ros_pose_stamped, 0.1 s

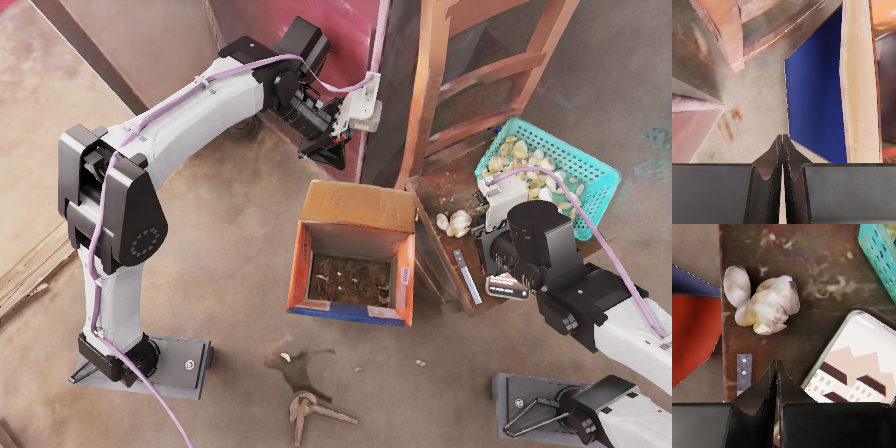R 257 -200 46, 60 32 -74, 47 -88 0, 0. L 364 48 88, -20 -69 -70, -98 7 21, 0. Camera 67 -1 735, 27 7 -96, 10 -99 -4
right_pose: {position: {x: 0.2568, y: -0.2002, z: 0.0456}, orientation: {x: -0.905, y: -0.225, z: -0.351, w: 0.087}}
right_gripper: {position: 0.0000}
left_pose: {position: {x: 0.3641, y: 0.0484, z: 0.0879}, orientation: {x: 0.657, y: -0.645, z: 0.186, w: 0.341}}
left_gripper: {position: 0.0000}

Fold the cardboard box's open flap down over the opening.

right_pose: {position: {x: 0.2569, y: -0.2001, z: 0.0459}, orientation: {x: -0.905, y: -0.224, z: -0.351, w: 0.088}}
left_pose: {position: {x: 0.3607, y: 0.0487, z: 0.0879}, orientation: {x: 0.659, y: -0.643, z: 0.185, w: 0.343}}
